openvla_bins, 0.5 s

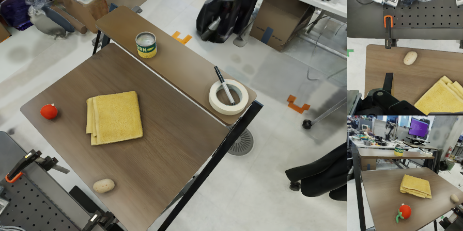R -286 28 285, 0 62 78, -81 -46 37, 82. Camera 710, 0 -45 -89

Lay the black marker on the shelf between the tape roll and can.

163 118 149 133 123 104 219
